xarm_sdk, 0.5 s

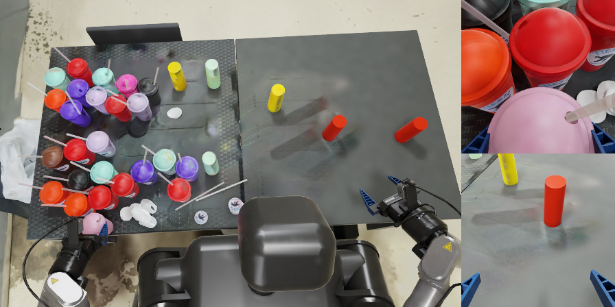R 245 -412 228, 76 31 -57, 38 -93 -1, 101. L 165 542 111, 74 -1 -67, -2 -100 0, 78. Camera 54 51 1243, 30 0 -95, -4 -100 -1
right.set_servo_cartesian([244.6, -411.6, 227.7, -179.0, -55.1, 21.3])
right.set_gripper_position(850)
left.set_servo_cartesian([164.7, 542.0, 111.1, -179.9, -47.8, -1.0])
left.set_gripper_position(658)

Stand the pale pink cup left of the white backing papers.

left.set_servo_cartesian([165.0, 542.1, 111.1, -180.0, -47.8, -0.9])
left.set_gripper_position(819)
